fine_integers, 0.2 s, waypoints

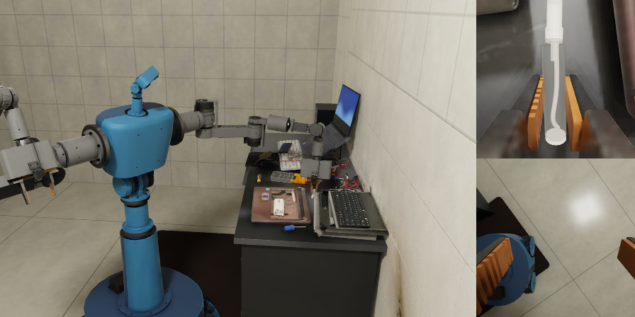R 263 -491 321, 38 -1 -93, -2 -100 0, 68. L 503 639 16, 10 -22 -97, -91 -41 0, 12. Base. Head 36 52. Camera 1409 -947 834, -62 71 -34, 76 66 0
26344,-49143,32113,30759,-222,6009,6800,50283,63941,1621,25076,-16305,3132,1214,0,0,0,6215,8997

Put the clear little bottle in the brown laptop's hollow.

26348,-49140,32114,30759,-229,6010,6800,50289,63927,2647,25076,-16305,3132,852,-1,0,2,6187,8993
